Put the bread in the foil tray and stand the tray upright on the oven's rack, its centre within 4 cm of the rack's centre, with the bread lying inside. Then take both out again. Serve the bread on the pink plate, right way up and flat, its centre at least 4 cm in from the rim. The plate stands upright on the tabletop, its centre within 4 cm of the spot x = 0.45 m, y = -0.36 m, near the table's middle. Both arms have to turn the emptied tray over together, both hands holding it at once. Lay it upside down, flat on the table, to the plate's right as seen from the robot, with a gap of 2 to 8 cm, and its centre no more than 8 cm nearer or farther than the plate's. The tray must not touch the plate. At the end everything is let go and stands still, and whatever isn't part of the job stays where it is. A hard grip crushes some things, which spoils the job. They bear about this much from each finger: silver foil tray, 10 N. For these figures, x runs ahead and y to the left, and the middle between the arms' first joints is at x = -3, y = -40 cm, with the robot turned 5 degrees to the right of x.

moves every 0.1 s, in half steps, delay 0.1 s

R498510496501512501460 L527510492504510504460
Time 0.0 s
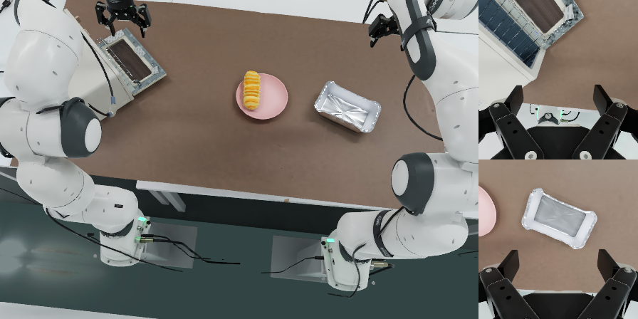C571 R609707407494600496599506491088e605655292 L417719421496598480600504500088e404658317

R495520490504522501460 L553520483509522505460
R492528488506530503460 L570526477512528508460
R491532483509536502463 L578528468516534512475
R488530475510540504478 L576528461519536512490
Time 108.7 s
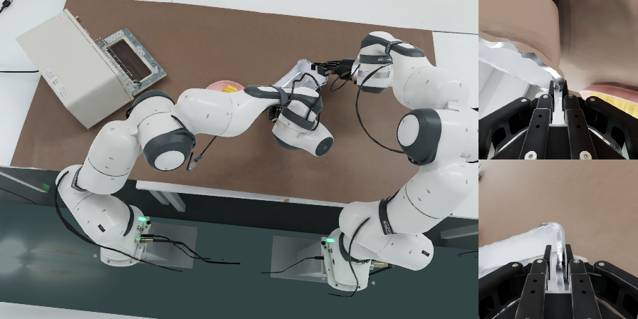C571 R574778441428554544568541561018e618669322 L535779406464554576432541439011e455688331

R504498501
R504498501
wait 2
R503502497
R503502497500500500493
R501502499500500500493
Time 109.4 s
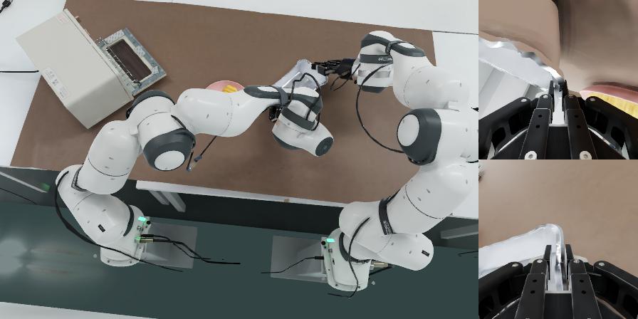C571 R575778441428554544568541561018e618669322 L535779406464554576432541439011e455688331

R500500497500500500493
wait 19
R500490492494502495500 L499490499494502495500
R502482486488504489500 L497480494487504491500
R502472480482506484500 L495470493481506485500
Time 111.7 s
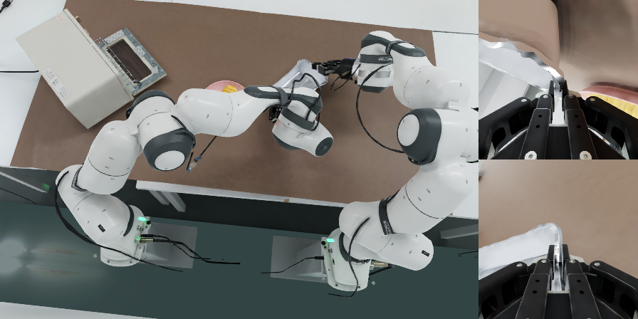C571 R575778441428554544568541561011e617669322 L535780406464555575432540438011e454688331

R502462477477510481500 L490458493478510483500
R499462469472512477500 L484454491474512479500
R497464465468514473500 L481456488471516476500
R498474458463516469500 L479464484466518475500
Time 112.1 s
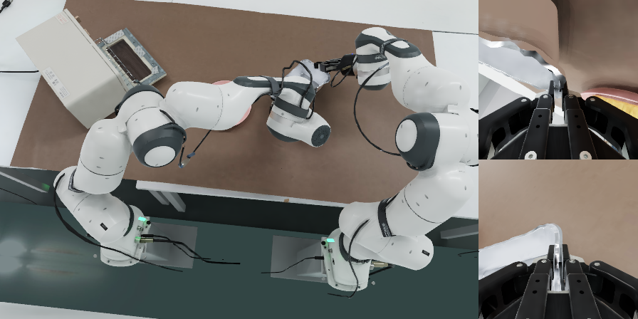C571 R576775439434564540573541555011e614666318 L535777405472566569435540435011e448682332

R498482455460516469500 L479472484465518473500
R499490453460518469500 L481478482465518473500
R499492453461518472500 L481482482463518472500
R499496453461518472500 L485486481462518473500
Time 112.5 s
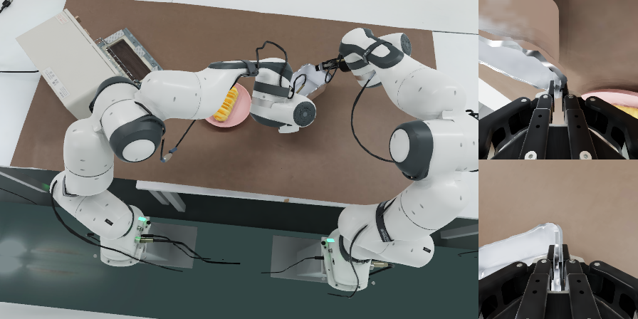C571 R577772434449581529583537542011e609663313 L534774403487582556436536432011e437674331

R501494452459518474500 L486488479462518473500
R501494455458518475500 L489490479463518475500
R500490459458518478500 L489490479463516475500
R500490462458516478500 L492494479463516475500
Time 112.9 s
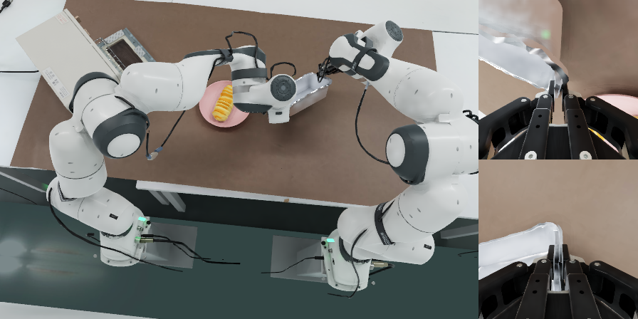C571 R578774427463592515591532528011e607662311 L532774400502593538436530430011e429670332

R498490463458516478500 L495496479463516475500
R497494468458516478500 L495498479462516476500
R496498472457518479500 L495502479459514476500
R496506475457518479500 L496506478459514476500
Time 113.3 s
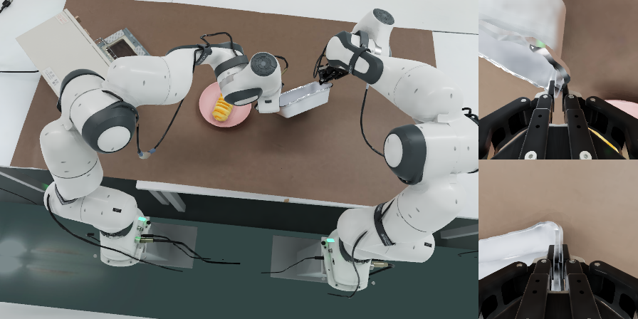C571 R580774418475597497596525515011e606662312 L531774397516597517434524429011e423668334

R498510479455516481500 L502512477458514475500
R501506482457516479500 L507512474456514476500
R504500484457516479500 L510508471454516477500
R504496484457516479500 L513502468452516478500
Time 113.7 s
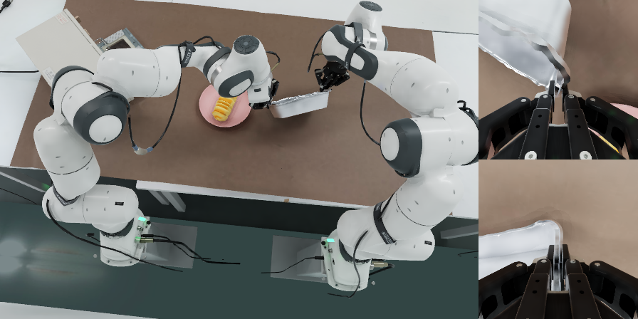C571 R581775410484595475598518504011e606665317 L530775394527596497432517429011e417670338

R506492487457516479500 L514496467449518478500
R508492485457516479500 L517492467449518478500
R509492487457516479500 L518490465447518478500
R511496485458516481500 L520492464447518478500
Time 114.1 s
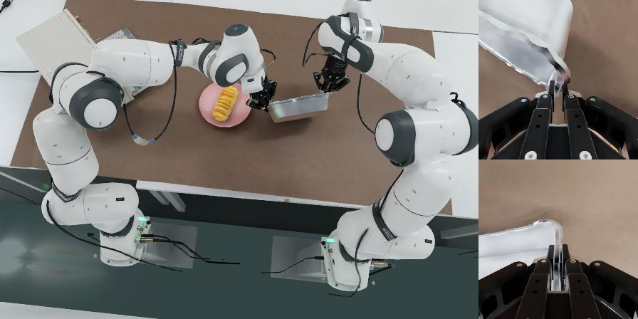C571 R581774402489588454599509493011e606670324 L529775391533591474428506430011e413675347

R511498485457516482500 L518492462447518478500
R512504484457514482500 L519494461447518478500
R511508483457514482500 L518494460447516478500
R511514483457514482500 L517498461445516480500
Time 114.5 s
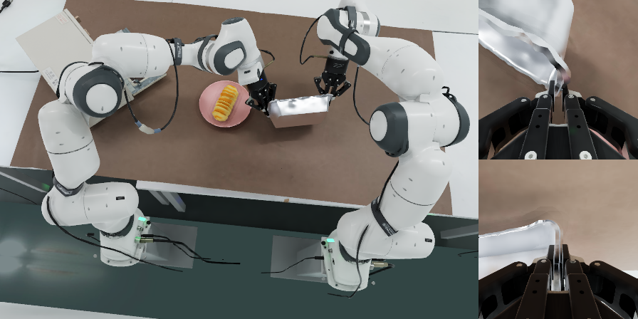C571 R583773395491575434599499486011e606676332 L530776386537579451424495435011e410684356

R509518481455514484500 L515500460445518480500
R509522481460514485500 L514502461447518481500
R509522487463514488500 L513502465453516484500
R507520493470514489500 L511500470460514485500
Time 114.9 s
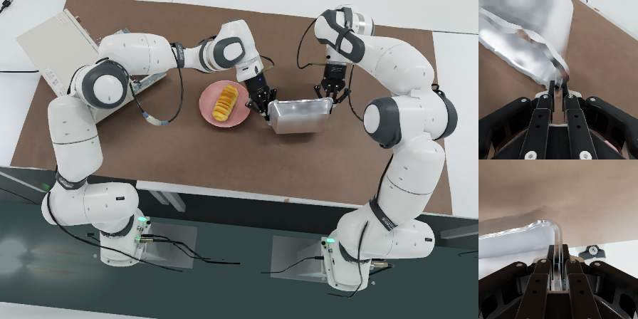C571 R584774387493558419598488483011e606685340 L531778381538562432420485442011e410696365

R502514507481512491500 L510494480471512487500
R498512511485512492500 L508490483478510488500
R496510510487512494500 L505486483481510491500
R495510509487512494500 L503484481481510491500
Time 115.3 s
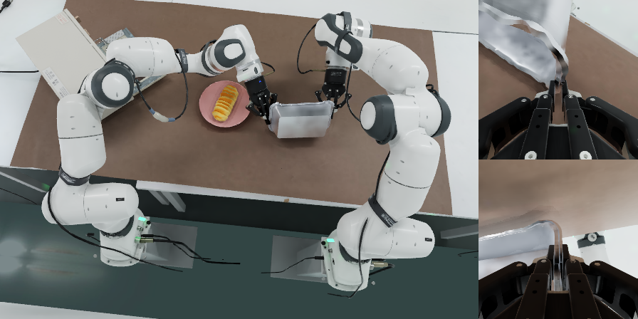C571 R586776384492547412597483482011e607690344 L532780379538551423418480447011e411706369

R495512506487510494500 L505486480481510491500
R495514506487510494500 L506490481480510490500
R495516506487510494500 L505492483480510490500
R495514512491510495500 L505490486484508491500
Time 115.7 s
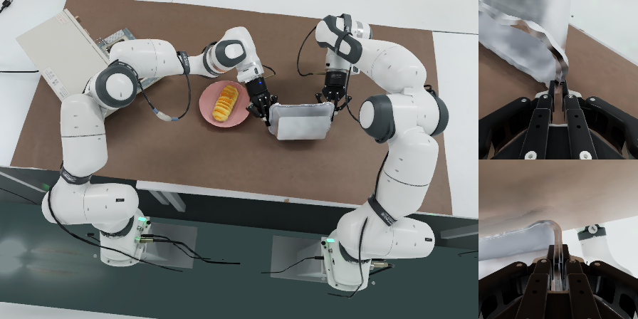C571 R586777381490541409596481481011e607693345 L532780377536545418417477450011e412710370

R495512517494508495500 L505486491490508491500
R494510522498508496500 L504482493492506490500
R493508523501508496500 L503480494494506492500
R493508523501508496500 L503480494495506493500
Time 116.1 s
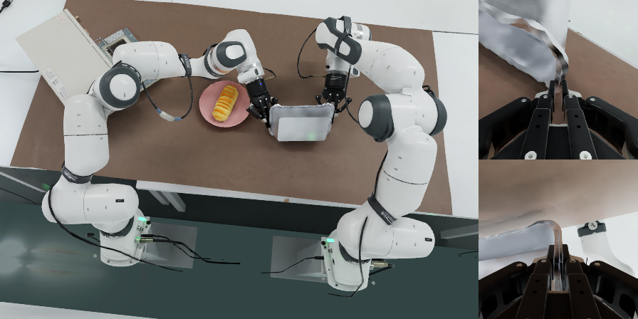C571 R586777380490538408596480481011e607694346 L532781376536541416416476452011e413713371

R491508522501506496500 L503484494497504494500
R492508520501506496500 L504490496
R492508515 L503496497
R495506509
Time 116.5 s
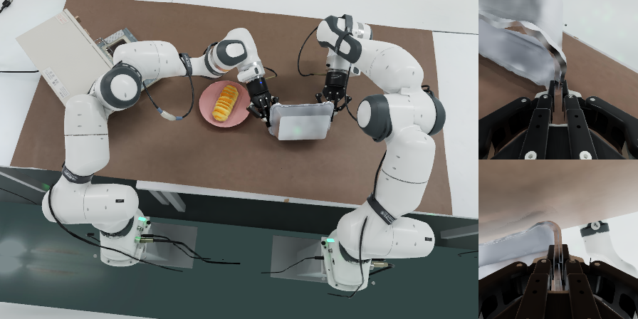C571 R586778382488538408595478478011e607696347 L532779376535539415414477454011e414713371

R497502503
hold
R499496499
R500496497
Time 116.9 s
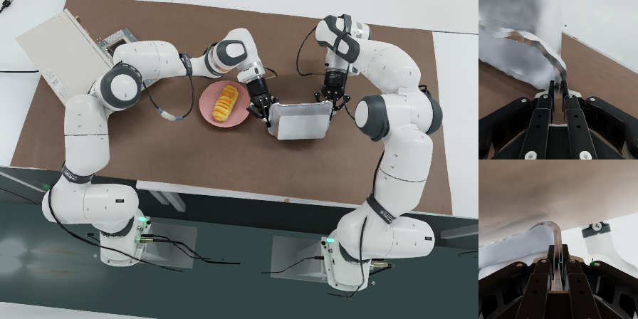C571 R585779383488538409595477478011e606697348 L532779376535538415414477455011e414713371

R500496497
R500496497
R500496497
R500496497
R500496497
R500496497
R500496497
R500496497
R500496497
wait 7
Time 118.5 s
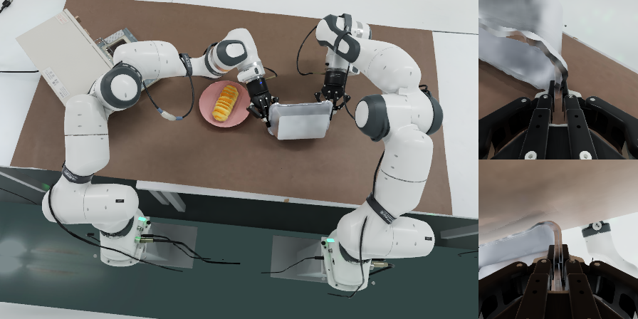C571 R585778383488539409595477478011e606697347 L532779376535538415414477455011e414713371

hold
hold
hold
hold
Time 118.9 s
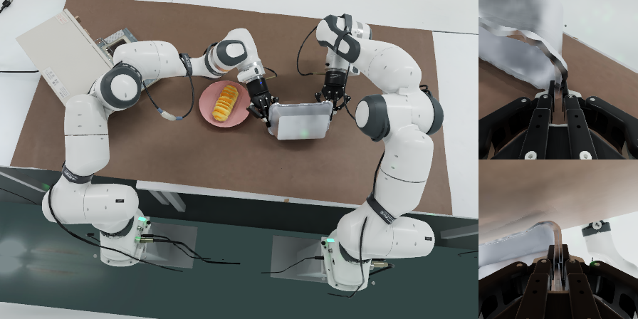C571 R585778383487538408595477477011e606696347 L532779376535538415414477454011e414713371

R499504501501498501526 L501500499500500500526
R499504501500498500526 L501500499500500500526
R499504501500498500525 L501500499500500500524
R501504501500498500513 L500500497500500500511
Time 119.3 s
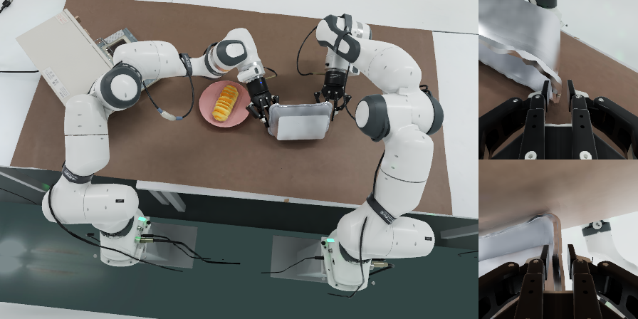C571 R585778383487538408595478478030e606696347 L533779376536539415414477454031e414713371

R503504503
R503504503
R503504503 L498498496
R503504503 L498498496
R503504503
R503504503
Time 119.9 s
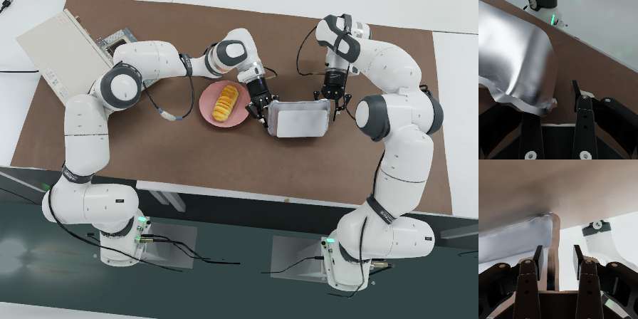C571 R585778383487538408595478478037e606696347 L533779376536538415414477454036e414713371

R503504503
R503504503
R500504521507498501500 L495500520507500501500
R496504540514498502500 L493500540514500502500
R493506558521496503500 L491502557521500503500
R492508568527496503500 L488506570529500504500
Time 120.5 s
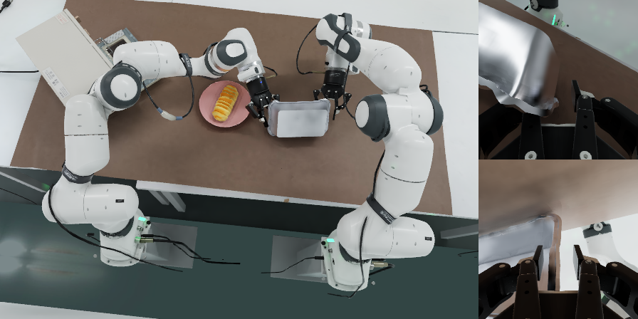C571 R584778385487541410595479477037e606696347 L533779377537539416415478453036e414713371

R492516574531496504500 L484516577536502505500
R493524575531496504500 L482524579539504508500
R496528575531494504500 L481532577540504510500
R498530574530494503500 L484536577542504511500
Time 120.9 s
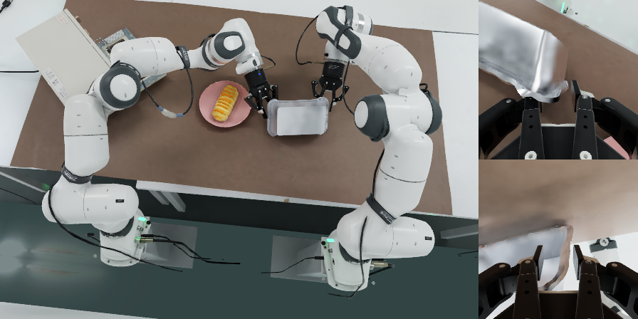C571 R582779394485553417595485474037e605697347 L532779387538548421416483449036e414712371

R498532574530494503500 L486538577540506510500
R498534574530496503500 L486538577540506510500
R498534574530496503500 L485536579540506510500
R498532574528496502500 L487536580539506511500
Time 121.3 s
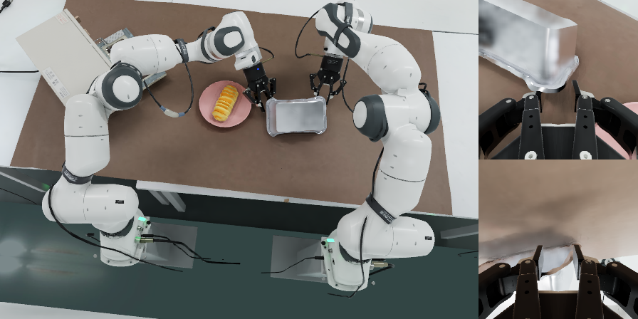C571 R581783404484564425596491472037e605697348 L530783396537560430416490446036e415710370

R497524581533496503500 L483528587543506512500
R495518588536496503500 L482520594546506512500
R497492586543496504500 L480492593553506513500
R501466579548496503500 L478468586557504514500
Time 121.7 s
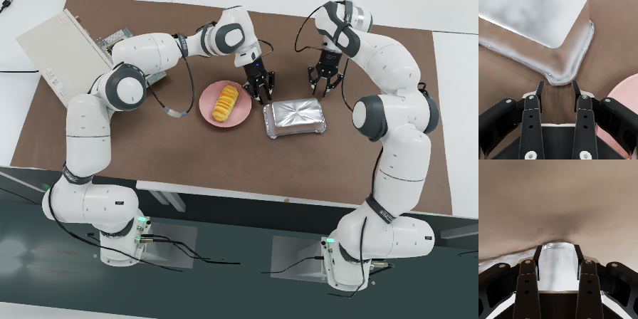C571 R579787415482575437596498471037e605697348 L529787407536572441417496445036e417708369

R506430559551496503500 L476434570562504516500
R512400538554496503500 L470412554563506517500
R516382518553496505500 L462400541563504520500
R517376505553498505500 L453398536562502521500
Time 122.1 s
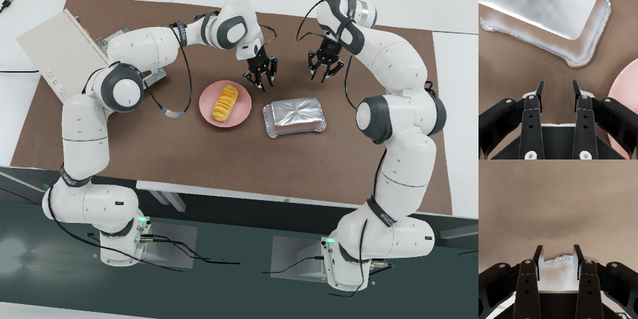C571 R578780428480589458596508472037e605689343 L530778416535585461416509446036e418699365

R516412488536498503500 L453432528548500519500
R510450477520500505500 L456466519530500517500
R505486477507500504500 L462494514518498513500
R499504486503502506500 L472510515512498511500
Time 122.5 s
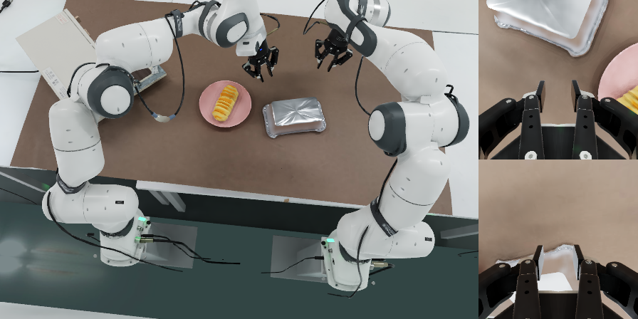C571 R580766429481595474596512476037e605675331 L528766418531593478415516449036e416686357

R498508493503502506500 L478512518509498508500
R498502496503502506500 L484508518509498508500
R498496496 L488500513507498507500
R500490494 L493496507506498505500
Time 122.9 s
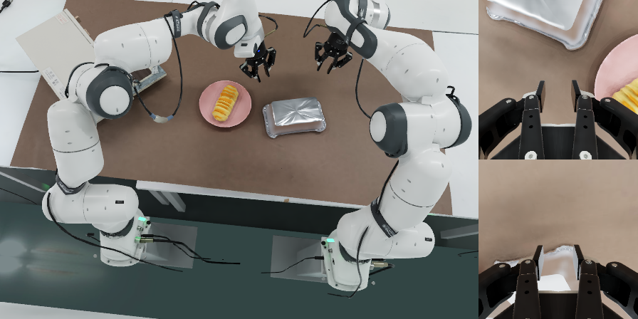C571 R580768428480595475596514476037e605674330 L525768420528594480415515449036e415685356

R498488496 L497494503
R498490496 L499494501
R499496499
hold
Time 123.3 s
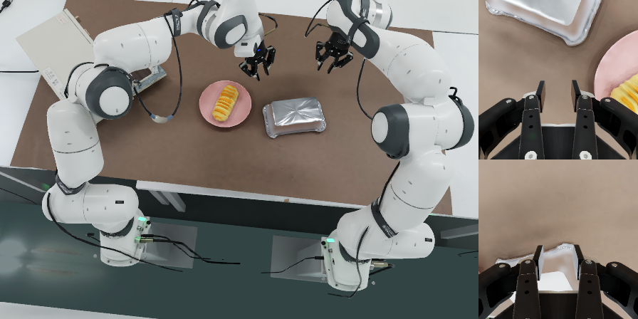C571 R580766428479595476596515475037e606673329 L524767421527595482415515449036e416685356

R500504500
R501504501
R500504503
hold
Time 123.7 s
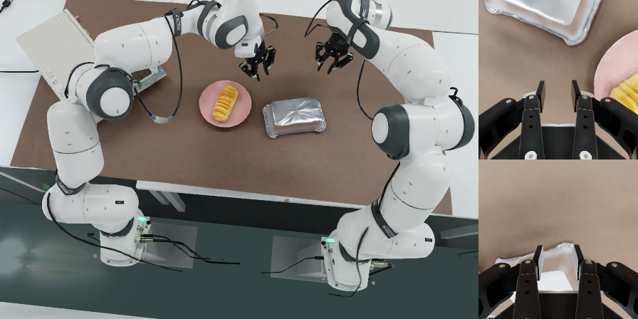C571 R580766427479595476596515475037e606673328 L524767420526595483415514449036e416684355

hold
hold
hold
hold
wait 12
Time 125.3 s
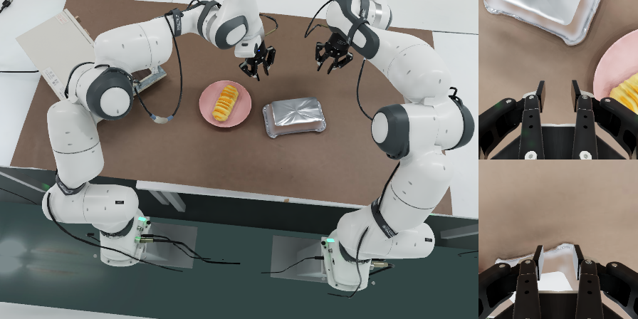C571 R580767428479595476596515475037e606673329 L524767420526595483415514449036e416684355

hold
hold
hold
hold
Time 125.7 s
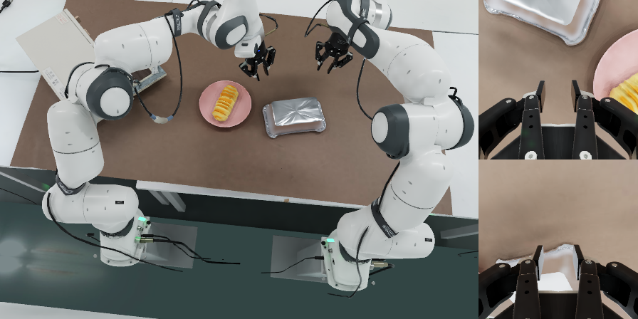C571 R580767428479595476596515475037e606673329 L524767420526595483415514449036e416684355

done
